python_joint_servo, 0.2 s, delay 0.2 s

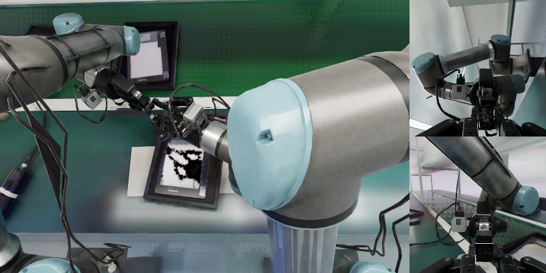R joints 108 -56 137 -247 -51 172, 412 141 197, 54 82 -18, 84 -55 0, 28. L joints 84 -46 85 -18 -150 108, 426 161 196, -57 -81 18, -10 -14 -98, 26. Camera 74 -14 779, 40 3 -91, 0 -100 -4
right.servo_j([1.883, -0.981, 2.386, -4.307, -0.896, 2.999])
right.gripper.move(0.028)
left.servo_j([1.460, -0.797, 1.479, -0.320, -2.610, 1.887])
left.gripper.move(0.026)

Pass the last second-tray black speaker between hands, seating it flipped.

right.servo_j([1.846, -1.078, 2.471, -4.195, -0.907, 2.914])
right.gripper.move(0.000)
left.servo_j([1.474, -0.783, 1.421, -0.418, -2.512, 1.762])
